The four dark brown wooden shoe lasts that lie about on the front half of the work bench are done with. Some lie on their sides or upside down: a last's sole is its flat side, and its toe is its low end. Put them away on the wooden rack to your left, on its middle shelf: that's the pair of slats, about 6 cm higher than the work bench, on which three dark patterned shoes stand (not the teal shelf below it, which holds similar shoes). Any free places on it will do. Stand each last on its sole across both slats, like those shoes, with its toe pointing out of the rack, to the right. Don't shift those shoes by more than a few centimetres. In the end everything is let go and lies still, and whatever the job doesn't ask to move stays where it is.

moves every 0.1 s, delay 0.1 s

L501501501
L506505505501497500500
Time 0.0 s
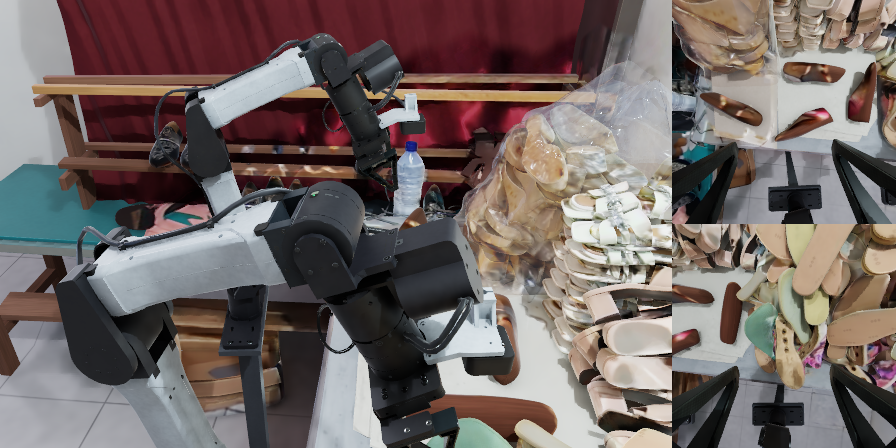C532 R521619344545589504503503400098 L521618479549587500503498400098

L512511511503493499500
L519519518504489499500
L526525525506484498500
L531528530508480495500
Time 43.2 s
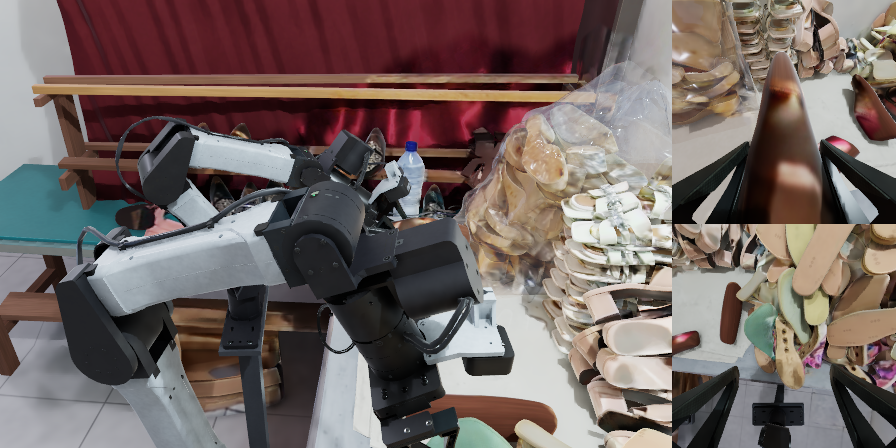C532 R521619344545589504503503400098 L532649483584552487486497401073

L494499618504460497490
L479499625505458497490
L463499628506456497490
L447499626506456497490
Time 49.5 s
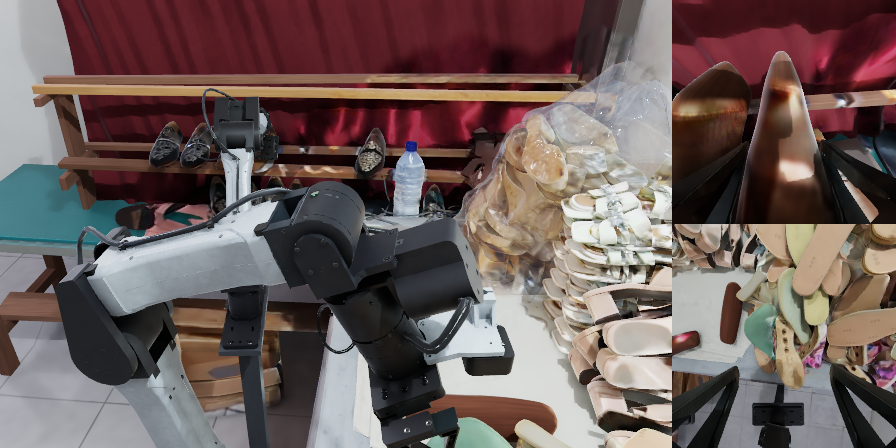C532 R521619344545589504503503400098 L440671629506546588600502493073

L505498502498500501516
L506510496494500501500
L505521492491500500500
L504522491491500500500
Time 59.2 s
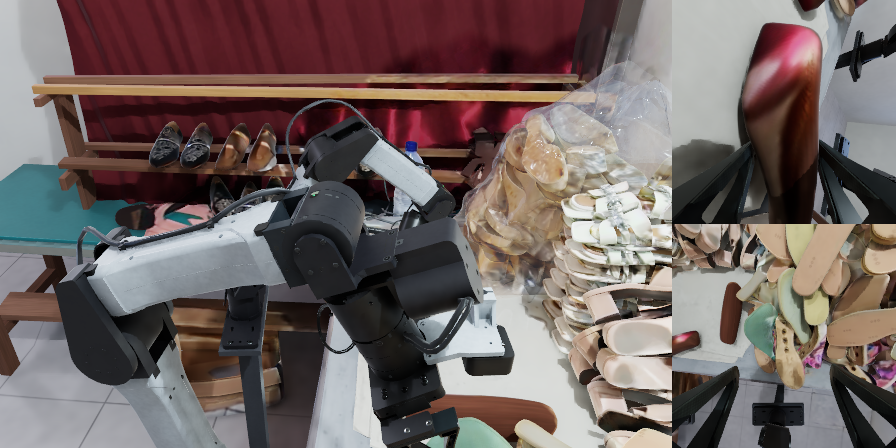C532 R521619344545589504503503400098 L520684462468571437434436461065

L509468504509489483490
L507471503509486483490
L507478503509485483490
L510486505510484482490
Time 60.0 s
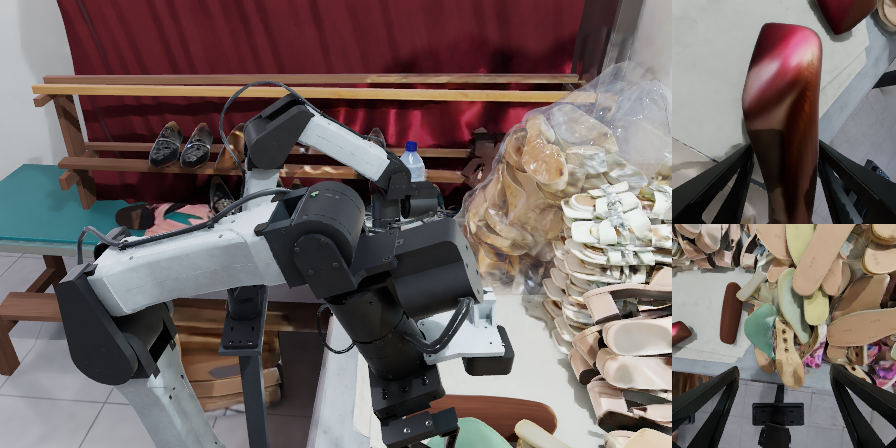C532 R521619344545589504503503400098 L522677465508588453431471434065

L527488507515485477490
L529487507515485476490
L531487509516484476490
L534485511518484475490
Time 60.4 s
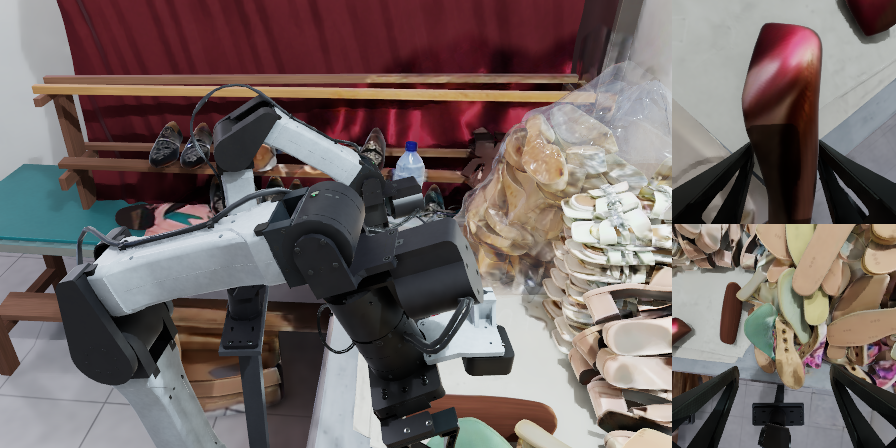C532 R521619344545589504503503400098 L523678465526591468437491423065

L536482512519483474490
L538480513520483473490
L539478514520482472490
L541476516521481472490
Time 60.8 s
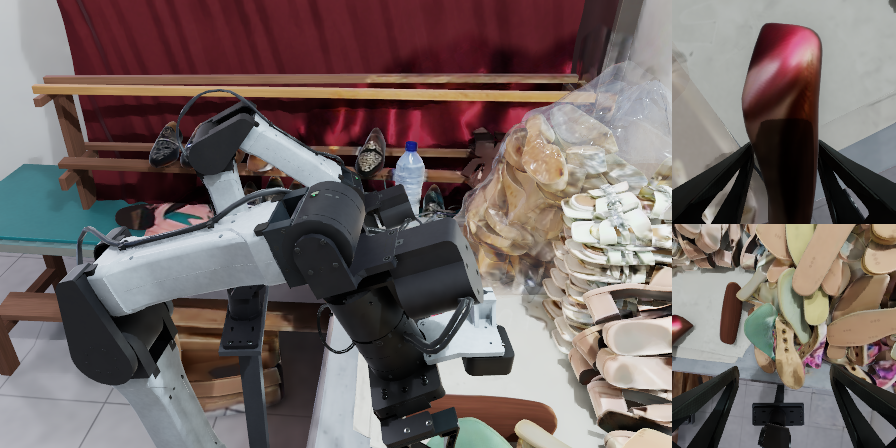C532 R521619344545589504503503400098 L525680465540591488445513417065

L541476517522480472490
L540476518522480473490
L539476519523479474490
L538476520524478475490
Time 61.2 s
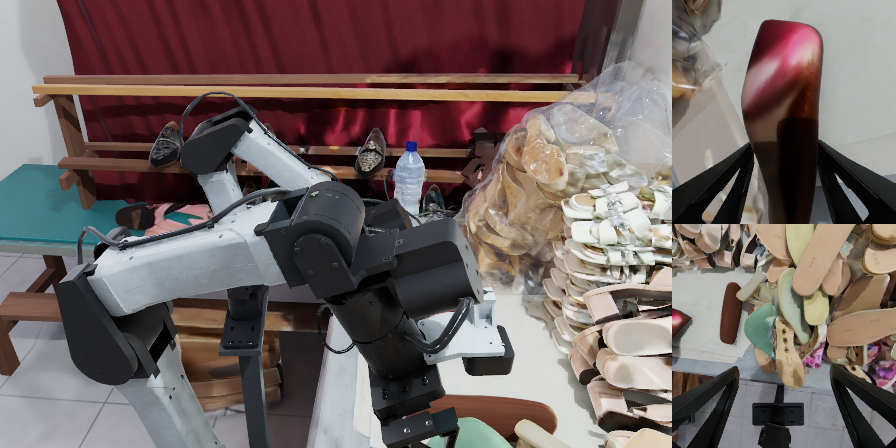C532 R521619344545589504503503400098 L530681465554583513459539418065

L537477519524478475490
L534477519525477476490
L532477520525477476490
L530478520525477478490
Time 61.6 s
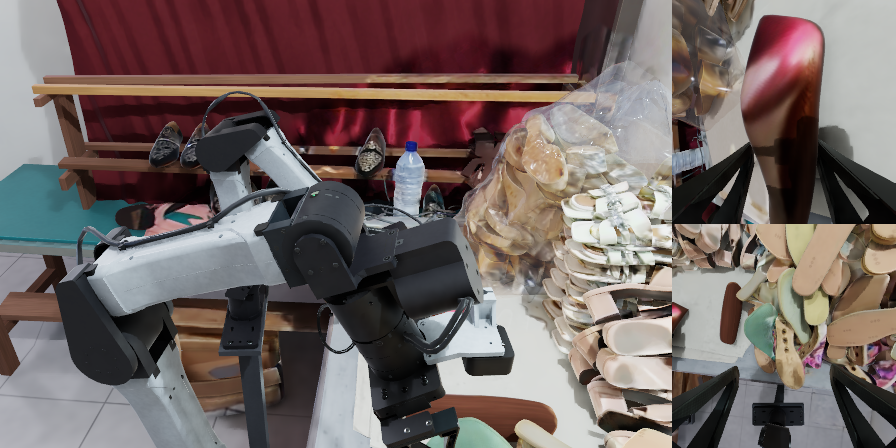C532 R521619344545589504503503400098 L536681466560573534472558424065

L528478519525478479490
L524480517521481481490
L519483515517484483490
L515487512512488485490
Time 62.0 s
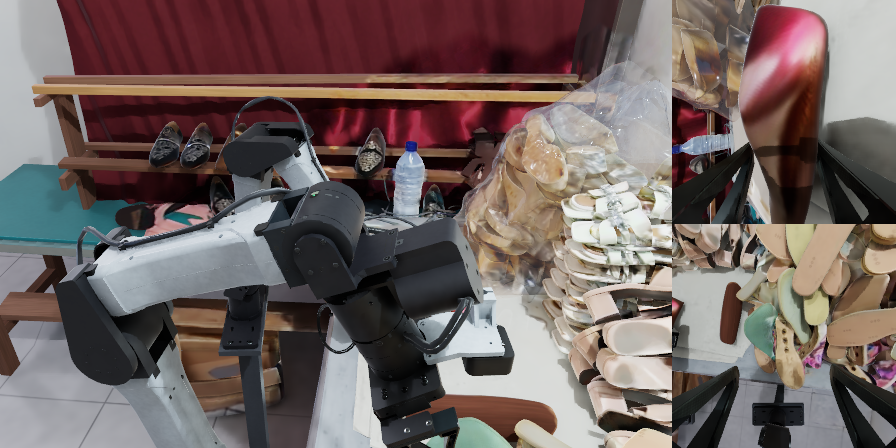C532 R521619344545589504503503400098 L540683468560558555487575435065

L513491509508491487490
L511495508505492489490
L509499506503494491490
L508501505501495492490
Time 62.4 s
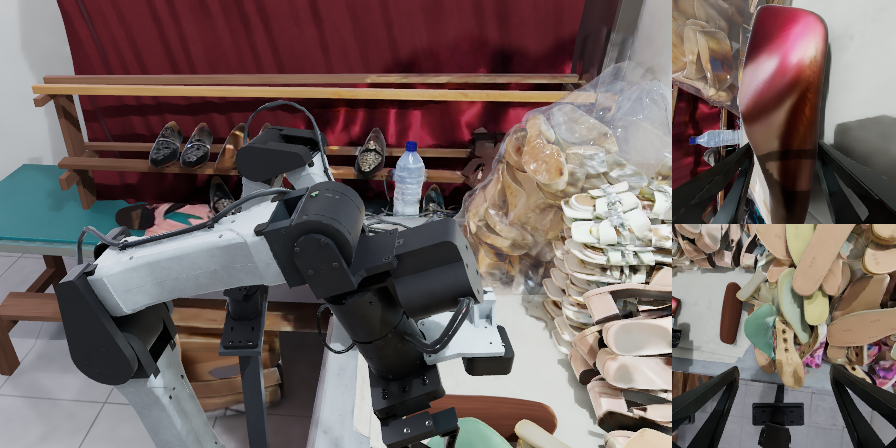C532 R521619344545589504503503400098 L542683469561550562494581441065

L506503504501496493490
L505503503500496494490
L504503503499497495490
L503503502499497496514
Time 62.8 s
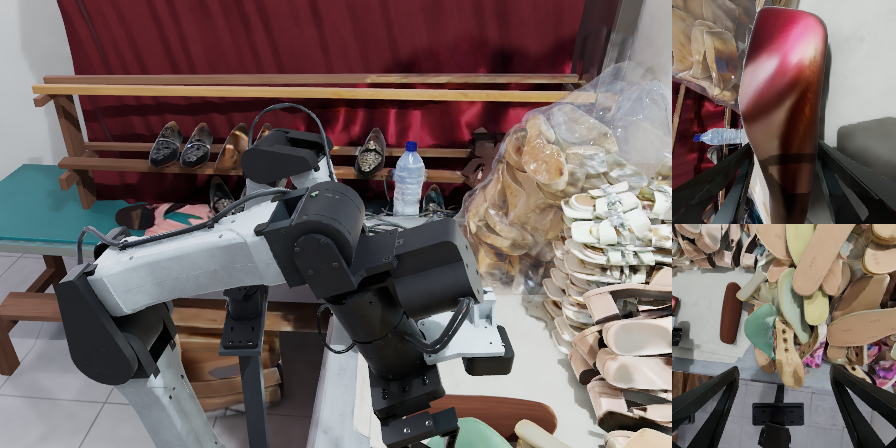C532 R521619344545589504503503400098 L543683470561546564498582443065

L503503502498497496511
L503503502498497497509
L503503502499498498500
L502503502
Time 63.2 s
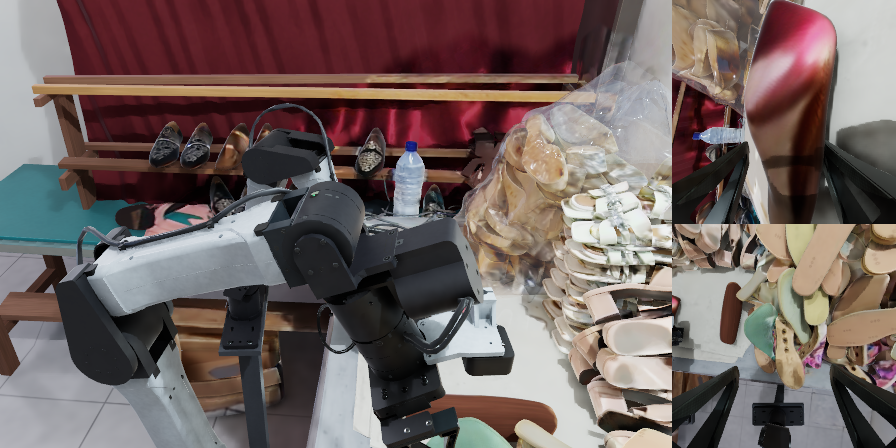C532 R521619344545589504503503400098 L543683470562545564501581442075

L502503502
L500500498500500501514
L498496495500500501514
L495486490500500502518
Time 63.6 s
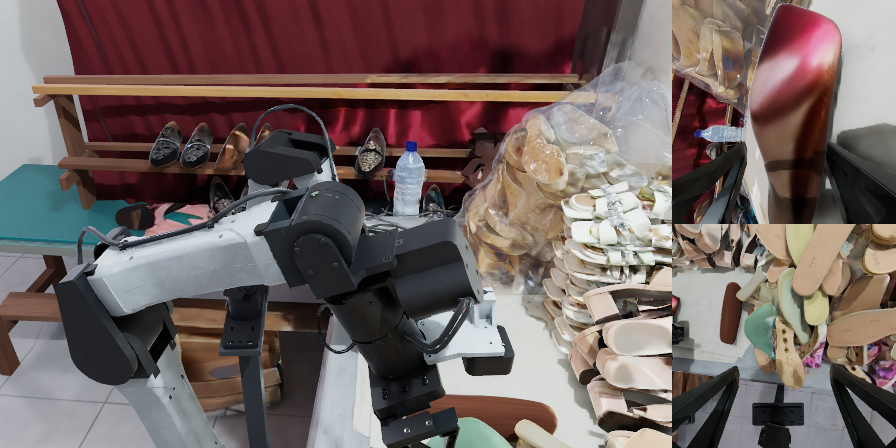C532 R521619344545589504503503400098 L544681471561542567506582443086

L491476484499502503511
L488469484494504502506
L487463488491505500500
L489466497485505496500
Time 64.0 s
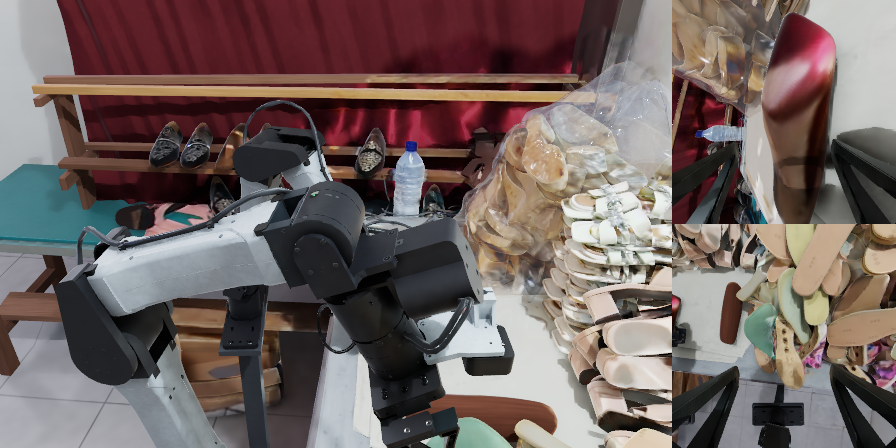C532 R521619344545589504503503400098 L542678467562547563501580440097

L490475502481506494500
L489487505479507495500
L490492504478509495500
L495490499477511493500
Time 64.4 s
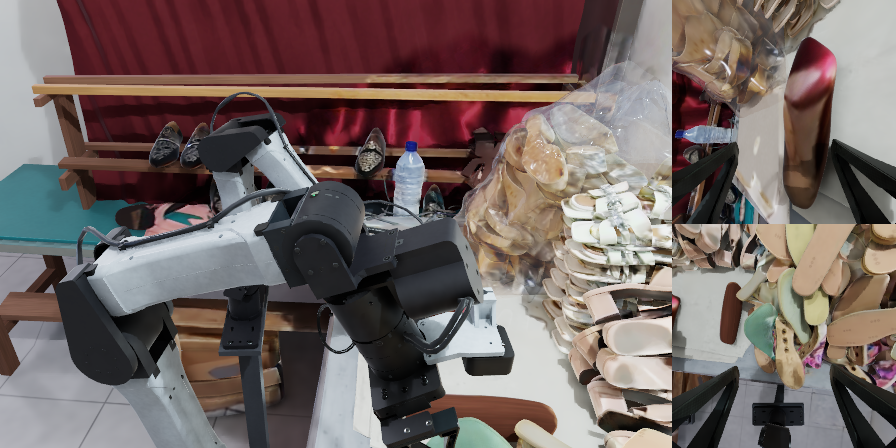C532 R521619344545589504503503400098 L538672468567555550502566425097

L497486497476512491500
L499484495475512489500
L499483494475513489500
L499483494475513489500
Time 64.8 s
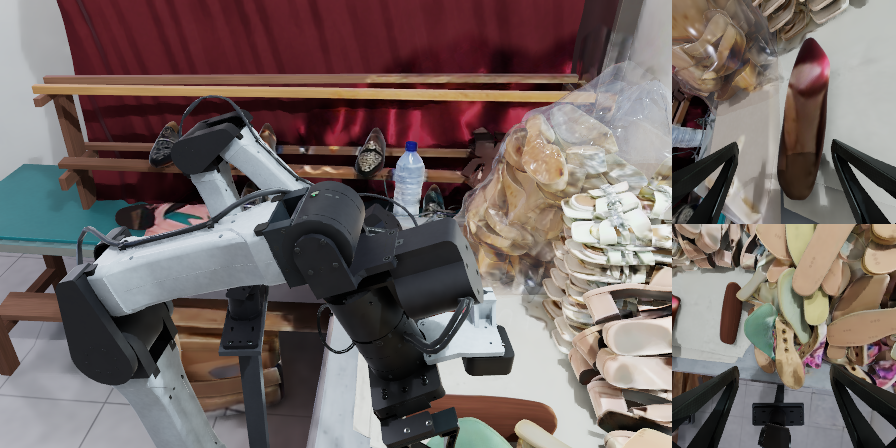C532 R521619344545589504503503400098 L534672471573562529500542409097

L500483493476514489500
L502484491483512490500
L502484489484512490500
L501482490484511489500
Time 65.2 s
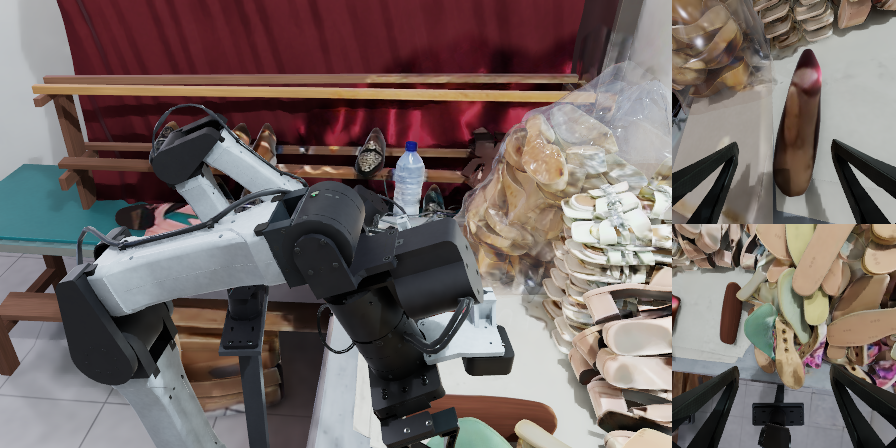C532 R521619344545589504503503400098 L532671472577563510495522403097

L501481494485509489500
L501479495485509488500
L501479493484510488500
L501480493489509490500
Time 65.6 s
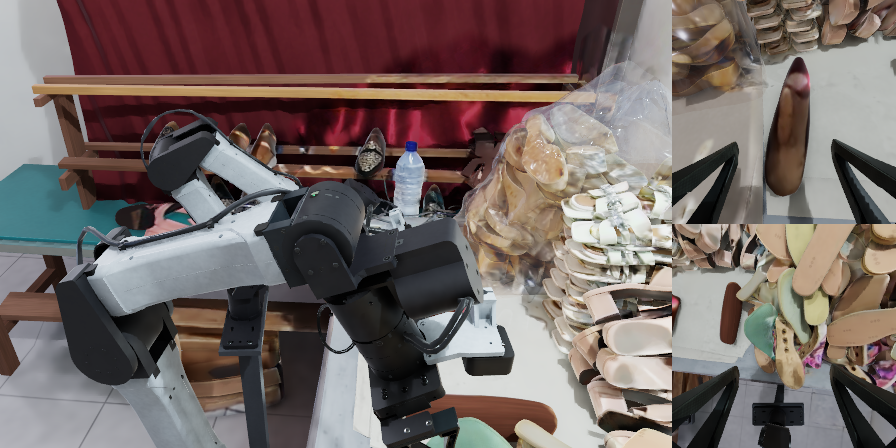C532 R521619344545589504503503400098 L531671473580559496492505400097

L503481492494507491500
L505481491498506492500
L505483494500504492500
L504484497501503493500
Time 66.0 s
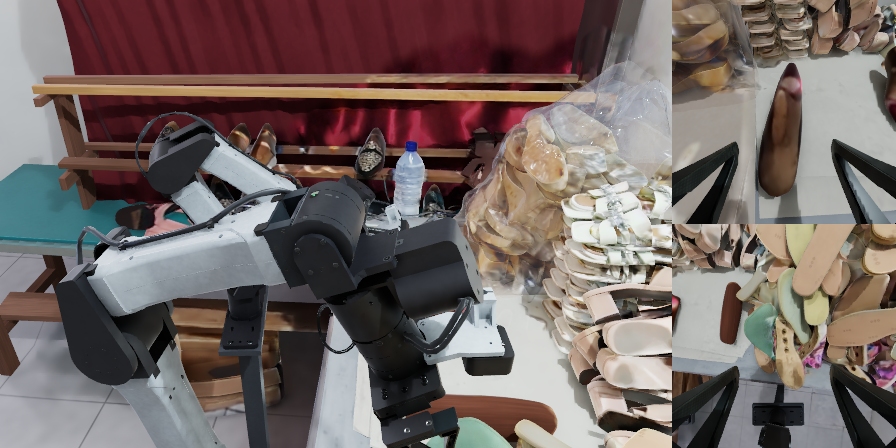C532 R521619344545589504503503400098 L530670471581557489488498401097

L504484498502502493500
L504487499502501494500
L503491500502501496500
L502497500
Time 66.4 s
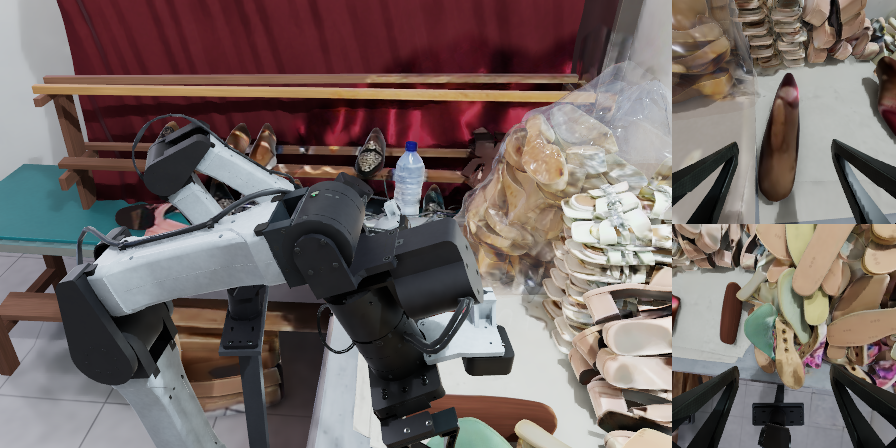C532 R521619344545589504503503400098 L532666471584552488487499401097

L500499500
hold
hold
hold
